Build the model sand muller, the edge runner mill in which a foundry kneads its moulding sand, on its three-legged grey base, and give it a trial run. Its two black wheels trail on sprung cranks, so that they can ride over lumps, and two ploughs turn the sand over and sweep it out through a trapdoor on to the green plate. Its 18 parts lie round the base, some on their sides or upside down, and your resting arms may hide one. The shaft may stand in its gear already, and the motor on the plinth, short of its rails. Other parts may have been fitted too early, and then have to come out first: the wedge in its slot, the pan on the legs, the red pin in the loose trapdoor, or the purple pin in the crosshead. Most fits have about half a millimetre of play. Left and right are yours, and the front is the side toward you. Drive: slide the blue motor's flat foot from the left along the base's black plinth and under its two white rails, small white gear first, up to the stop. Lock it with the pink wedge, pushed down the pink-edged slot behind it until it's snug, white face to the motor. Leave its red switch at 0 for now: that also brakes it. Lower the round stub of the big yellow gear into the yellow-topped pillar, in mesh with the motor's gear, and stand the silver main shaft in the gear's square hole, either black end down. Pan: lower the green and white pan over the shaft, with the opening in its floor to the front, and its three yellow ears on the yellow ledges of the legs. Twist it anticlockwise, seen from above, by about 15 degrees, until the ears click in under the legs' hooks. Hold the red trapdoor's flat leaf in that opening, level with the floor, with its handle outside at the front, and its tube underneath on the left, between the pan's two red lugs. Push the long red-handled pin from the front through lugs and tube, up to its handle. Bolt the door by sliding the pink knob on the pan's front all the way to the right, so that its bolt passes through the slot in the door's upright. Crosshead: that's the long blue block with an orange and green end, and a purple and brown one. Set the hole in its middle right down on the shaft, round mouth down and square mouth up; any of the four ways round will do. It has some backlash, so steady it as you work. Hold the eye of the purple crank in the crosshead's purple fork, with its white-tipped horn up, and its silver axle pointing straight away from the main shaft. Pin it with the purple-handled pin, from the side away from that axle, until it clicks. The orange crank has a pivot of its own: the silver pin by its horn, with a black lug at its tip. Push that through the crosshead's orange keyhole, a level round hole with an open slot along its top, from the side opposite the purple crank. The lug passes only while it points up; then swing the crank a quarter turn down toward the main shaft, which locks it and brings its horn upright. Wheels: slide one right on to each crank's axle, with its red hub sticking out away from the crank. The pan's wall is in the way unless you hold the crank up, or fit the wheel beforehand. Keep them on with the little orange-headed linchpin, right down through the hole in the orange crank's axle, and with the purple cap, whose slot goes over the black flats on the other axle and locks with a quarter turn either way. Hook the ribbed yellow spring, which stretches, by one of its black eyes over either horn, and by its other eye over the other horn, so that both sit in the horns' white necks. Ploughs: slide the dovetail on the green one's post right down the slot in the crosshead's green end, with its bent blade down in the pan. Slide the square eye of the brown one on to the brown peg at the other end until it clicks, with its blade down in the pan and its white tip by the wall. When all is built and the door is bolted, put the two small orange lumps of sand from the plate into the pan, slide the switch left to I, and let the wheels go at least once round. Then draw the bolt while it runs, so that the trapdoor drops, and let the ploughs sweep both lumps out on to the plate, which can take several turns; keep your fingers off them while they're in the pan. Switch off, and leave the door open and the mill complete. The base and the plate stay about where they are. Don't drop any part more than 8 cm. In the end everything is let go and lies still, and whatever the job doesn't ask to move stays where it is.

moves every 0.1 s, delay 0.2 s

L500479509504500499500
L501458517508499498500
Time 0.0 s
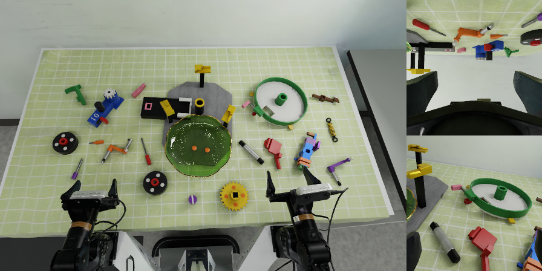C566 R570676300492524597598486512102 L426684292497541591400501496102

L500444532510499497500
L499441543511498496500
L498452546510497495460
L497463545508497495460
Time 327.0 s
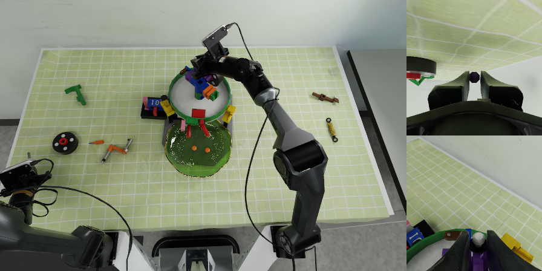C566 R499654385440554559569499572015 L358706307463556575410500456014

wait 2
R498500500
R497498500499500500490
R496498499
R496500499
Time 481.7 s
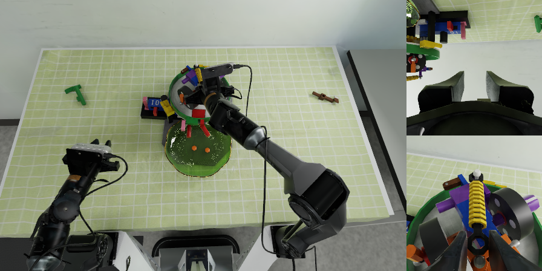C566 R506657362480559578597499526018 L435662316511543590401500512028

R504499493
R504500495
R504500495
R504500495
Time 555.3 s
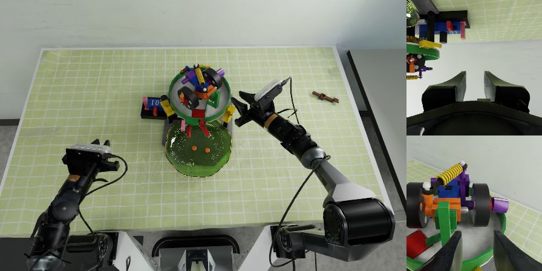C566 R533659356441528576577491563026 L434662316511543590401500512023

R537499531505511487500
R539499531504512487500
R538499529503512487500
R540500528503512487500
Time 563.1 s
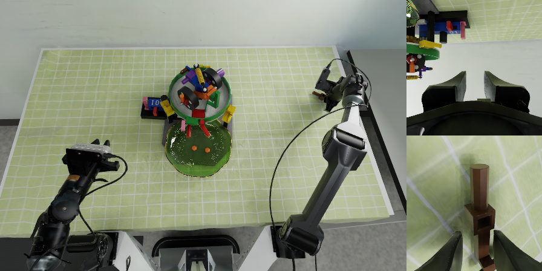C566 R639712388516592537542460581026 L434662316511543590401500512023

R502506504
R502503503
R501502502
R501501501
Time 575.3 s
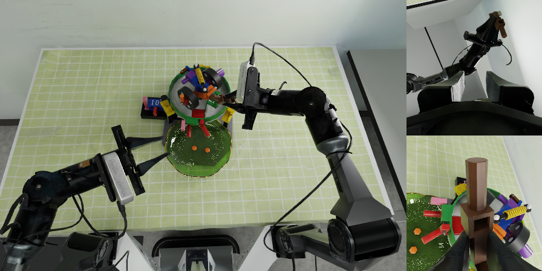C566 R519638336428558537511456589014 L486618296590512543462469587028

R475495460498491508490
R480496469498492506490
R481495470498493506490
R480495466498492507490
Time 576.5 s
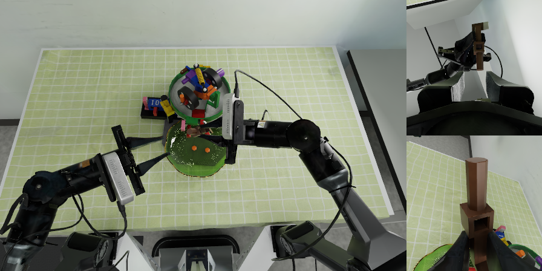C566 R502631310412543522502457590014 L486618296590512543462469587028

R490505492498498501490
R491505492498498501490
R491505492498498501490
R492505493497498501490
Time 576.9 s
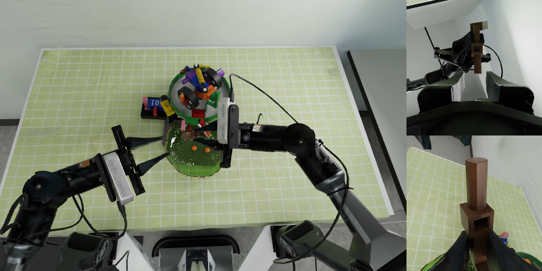C566 R499630308411541521501457590014 L486618296590512543462469587028

R494505494497499501490
R496506496
R498506497
R498506497
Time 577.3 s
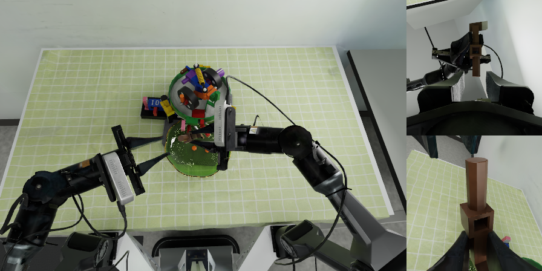C566 R498630306411540520500457590014 L486618296590512543462469587028

R498505497
R498505497
R499505498
R499504498
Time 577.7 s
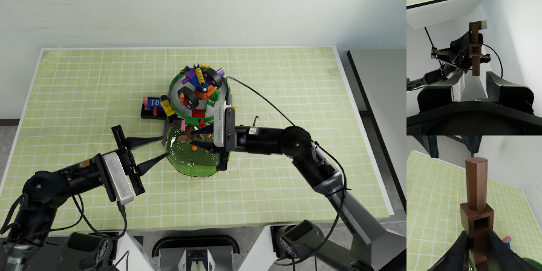C566 R497631306411540520501457590014 L486618296590512543462469587028

R499502499
hold
hold
hold
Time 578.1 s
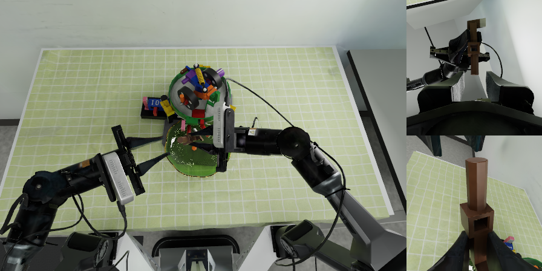C566 R497631305410540519500458591014 L486618296590512543462469587028

L505501502500501500500
L511502505500502499500
L515502507
L514501510501501499500
L509500508
L508499507
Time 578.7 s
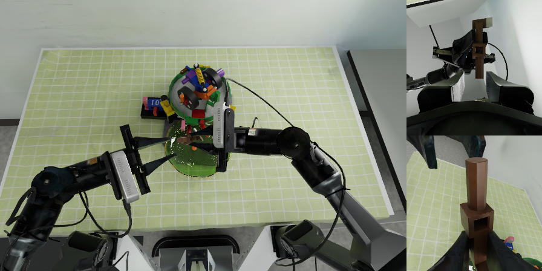C566 R497631305410540519500458591014 L490619296591511539466470589028

L508499506
L508499506
L505500505
L504500505
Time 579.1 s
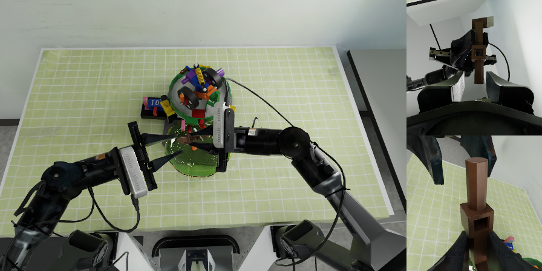C566 R497631305410540519500458591014 L493619298592511538466470589028

L505500506
L507499506
L506499506
L503499504
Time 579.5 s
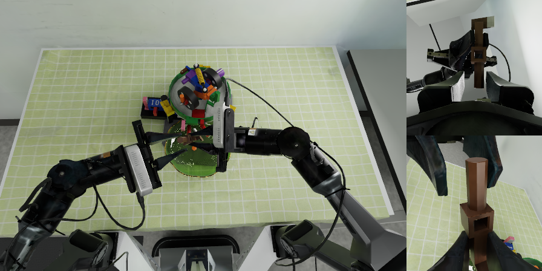C566 R497632305410540519500458591014 L495619299592511538466470589028

L501500503
L499499502
L499499502
L499499502
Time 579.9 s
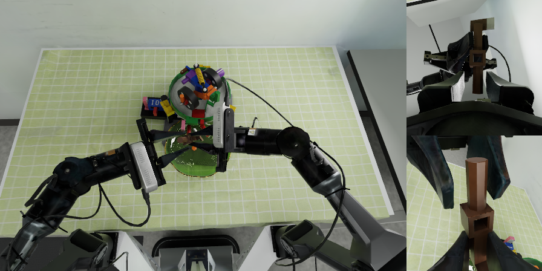C566 R497632306410540519500459591014 L497620300592512538466471589028

L499499502
L499499502
hold
hold
L500500501500499500472
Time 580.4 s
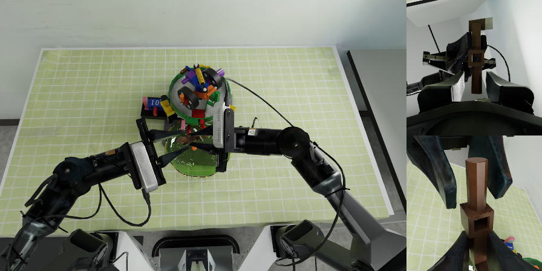C566 R497632305410541519500459591014 L497620300591511539466470589028

L500500500500499500472
L500500499500500500486
L500500499500500500489
L500500498500501500489
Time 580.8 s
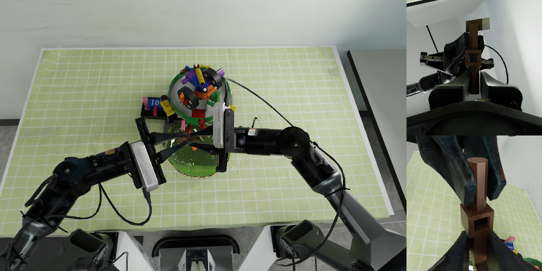C566 R497632305410541518500459591014 L496620301591511540465470588013

L500500499500501500489
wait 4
R500500500500500500514
R500500500500500500513
R500500500500500500509
hold
hold
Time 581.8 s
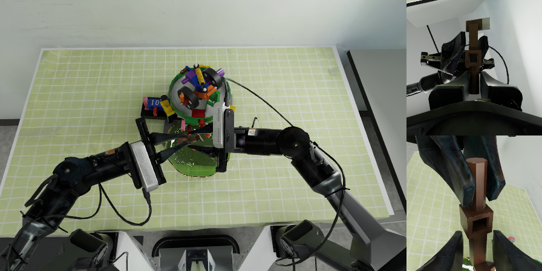C566 R497632305410541518500459591026 L496620301591511540465470589013

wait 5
R512495498
R523490495
R530486492500501499500
R532484488499502499500
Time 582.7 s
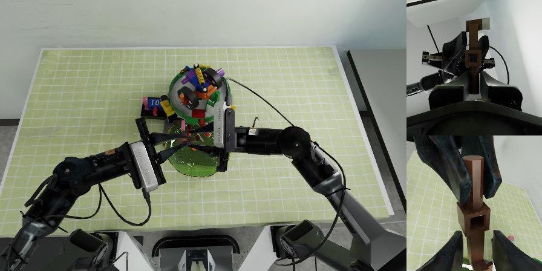C566 R499631306411541519501459591026 L496620301591511540465470589013

R529485491498506498500
R526489494496510497500
R522491497496513497500 L502497515497498501490
R518492500496515497500 L503494529494497503490
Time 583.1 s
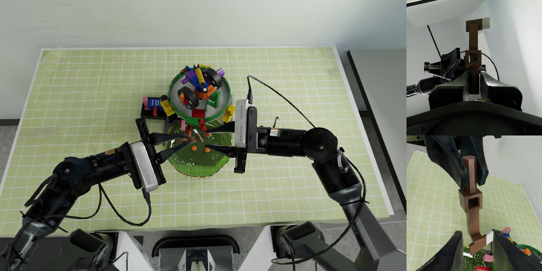C566 R508626304412542522504461592026 L496620301591511540465470589013

R517492502496515498500 L503492539492497504490
R512493503498512499500 L502497528493498504490
R511493503499511500500 L500501528492497505490
R512491505499513501500 L498501532492496505490
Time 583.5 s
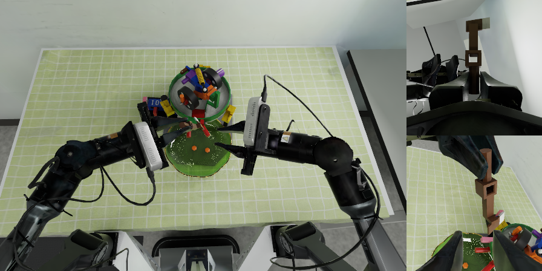C566 R514624304417546532517466592026 L497617310590515542463474589013

R514489506498515502500 L497501540491495506490
R511491505499511502500 L497503529493496504490
R511492506499511502500 L495505529493496504490
R511493507499512503500 L493506533492495505490
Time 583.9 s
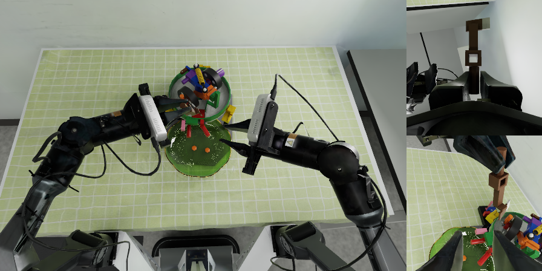C566 R517622306422547541529469591026 L497617321587522544460479589013

R513491509498515504500 L491506539491493505490
R510492507500511503500 L492506528493494504490
R510493508499511503500 L490507528494494504490
R511494509499512503500 L489508532493493504490
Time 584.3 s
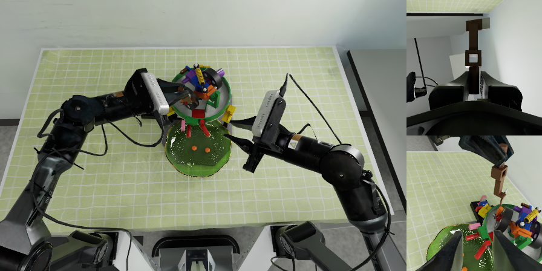C566 R520621308426547549541474587026 L494618332584530546456485589013

R512493511498514505500 L486510539492492505490
R510493508500511504500 L489508528494493504490
R509494509500511504500 L488510528494493503490
R509495511499512505500 L486511531494492503490
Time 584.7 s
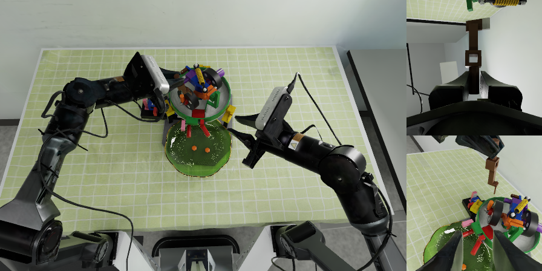C566 R522621311431547555552479583026 L491621343579537549451490587013

R510497514498514506500 L484513536493490504490
R508497511499510504500 L487510527495492503490
R506500512499510504500 L487512526495492503490
R505503514498511504500 L485513530495492503490
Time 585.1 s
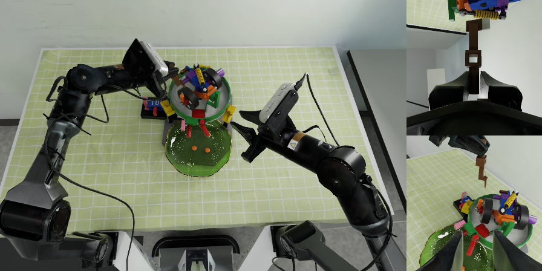C566 R524620314436545562563484576026 L487624353574543552445494583013

R506506518496513506500 L483515535495490503490
R505507515497510504500 L486512526496492502490
R503508515497509504500 L489515525497492502490
R502509517497510505500 L490518529497492501490
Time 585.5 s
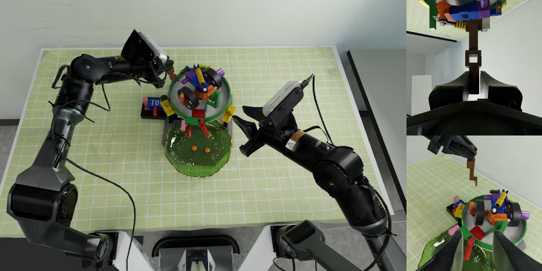C566 R525619317441543568572491569026 L482629362569548555438498579013

R501509519497512506500 L489519533498491501490
R502507515498509505500 L490515527499492501490
R502504509500505502500 L495514520500493501490
R501503504 L501511515502495501490
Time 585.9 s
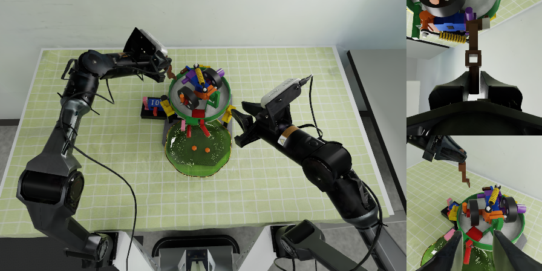C566 R525622322446544572579499561026 L480637370565552556434501575013

R501502503 L503511513503496500490
R501502503 L504511511502497500490
R501503503 L505511508
R501503502 L505509506
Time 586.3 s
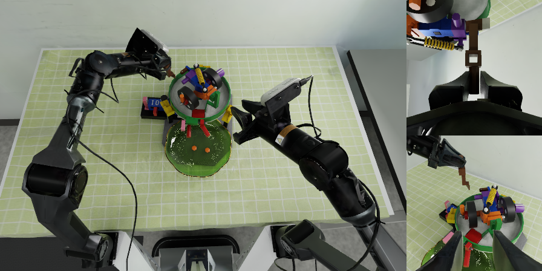C566 R525622323447543573581500559026 L479641375562552559430501572013

R501502501 L504507505
L504507505
L504507505502498500490
L504507505502498500490
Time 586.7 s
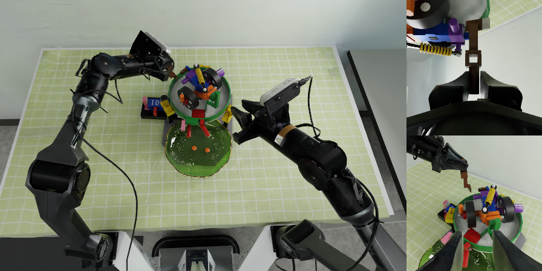C566 R525623323447543573581499559026 L480645377561552559430501572013

L503504504
L502501503
L502500501
L501499501
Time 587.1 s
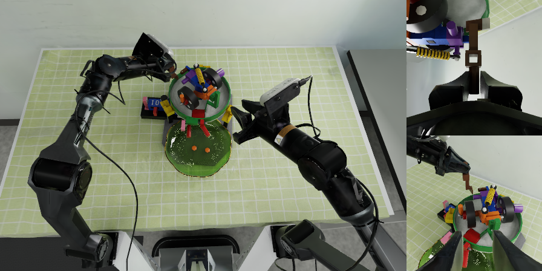C566 R525623323447543573581499559026 L481647378561552560430501571013

L501499501
hold
hold
hold
L500498500
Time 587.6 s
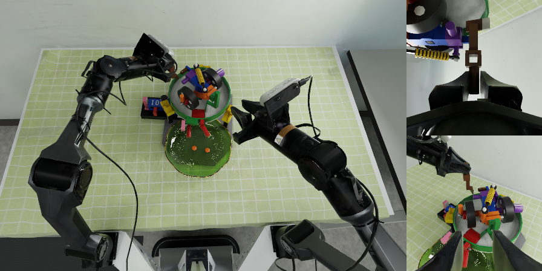C566 R525623323447543573581499559026 L481647379560552560429500571013

L500497499
L500498499
L500498499
L500497499
L500497500
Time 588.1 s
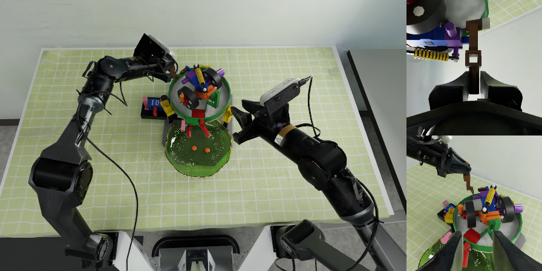C566 R525623323447543573581499559026 L481648379560552561429500570013

L500497500
L500498499
L500498500
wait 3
L504506500
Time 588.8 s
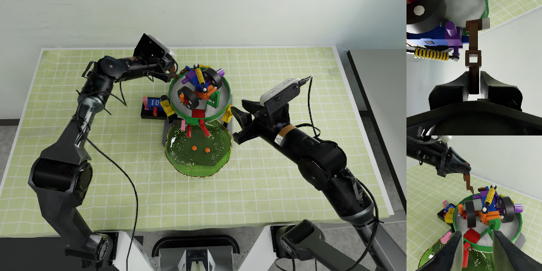C566 R525623323447543573581499559026 L481647379560552561429500570013

L508512499
L510519499
L511522499499499499490
L507516500
L504516503
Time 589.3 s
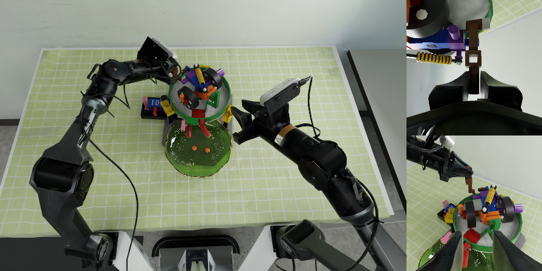C566 R525623323447543573581499559026 L484650378561551561429500571013

L503517504
L503519504
L502518504
L501519504
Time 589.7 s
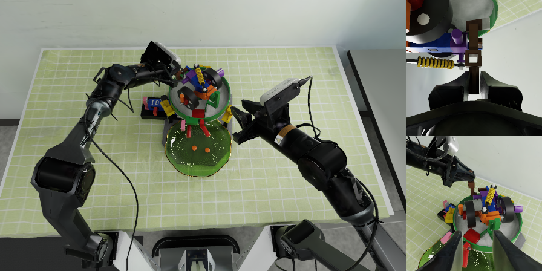C566 R525623323447543573581499559026 L486652378561550562429500570013

L501518504
L501519504
L501520504
L502521504
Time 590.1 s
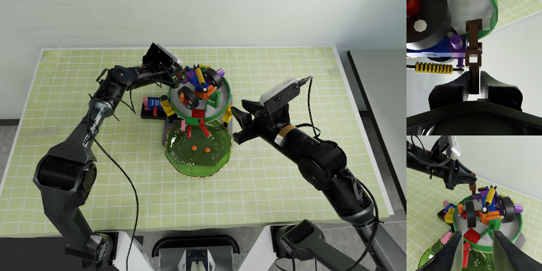C566 R525623323447543573581499559026 L486655379561549562429500570013

L501518503
L501515502
L500512501
L500511501
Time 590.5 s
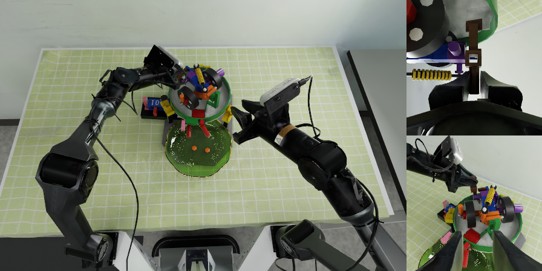C566 R525623323447543573581499559026 L487657380561550562429500570013

L500511501
L500512501
L500510500
L500507500
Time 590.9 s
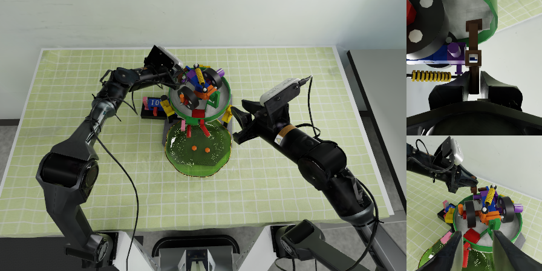C566 R525623323447543573581499559026 L487658380561550562429500570013

L500503500
hold
hold
hold
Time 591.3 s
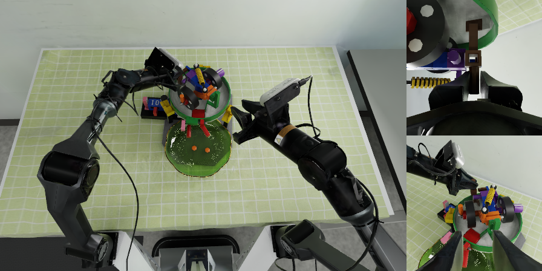C566 R525623323447543573581499559026 L487661380560551561429501570013

L500500502
L499500504
L498501506
L498499507
L497497505
L498497503
L499497502
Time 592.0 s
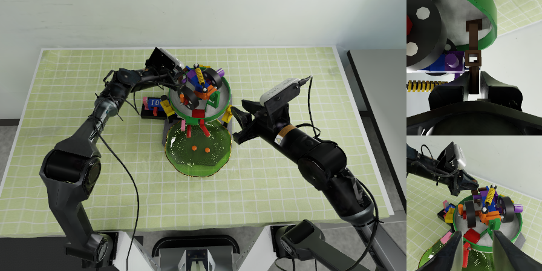C566 R525623323447543573581499559026 L487662381560551561428501570013

L498497501
L498497501
L498497501
L499497501
L499497500
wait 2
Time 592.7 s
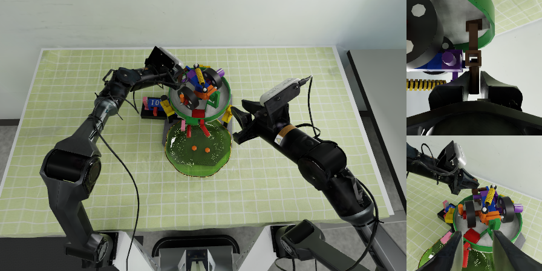C566 R525623323447543573581499559026 L486661382560551562428501570013

L502500501
L504500502
L505500502500500501490
L505501502
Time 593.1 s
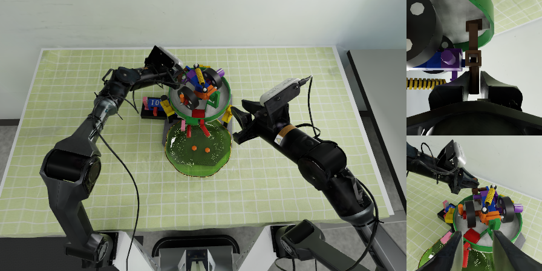C566 R525623323447543573581499559026 L486661382560551561429500570013

L506501503
L508501503
L507500502
L506500500
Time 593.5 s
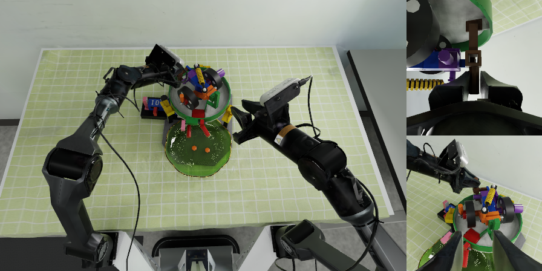C566 R525623323447543573581499559026 L487661384560551561429500570013

L504500499
L503500499
L503500499
L504500499
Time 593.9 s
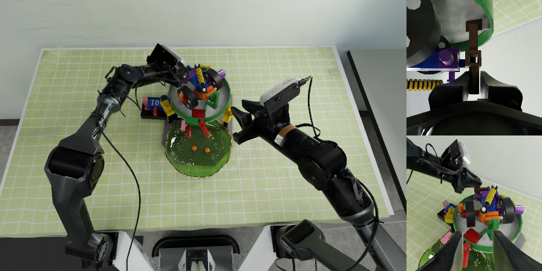C566 R525623323447543573581499559026 L488661384560552561429500570013

L503500499
hold
hold
hold
L501500501500504501490
